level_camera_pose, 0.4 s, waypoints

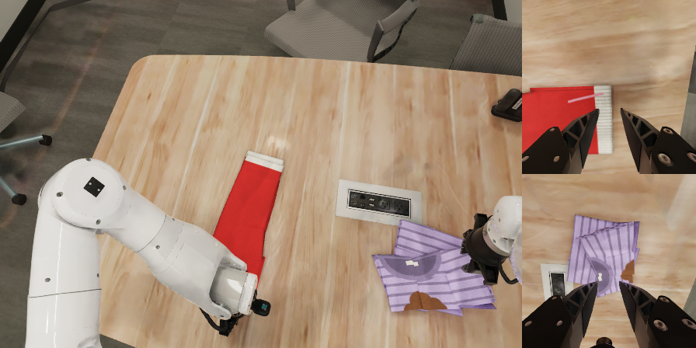R 453 864 238, 0 100 0, -13 0 -99, 34. L -62 1002 154, 1 100 0, -29 0 -96, 33. Camera 1054, 0 89 46, 100 0 0
R613716309500600500487500401034 L484751289501600500471500404033

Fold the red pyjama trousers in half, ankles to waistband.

L485757289500600499472500404034
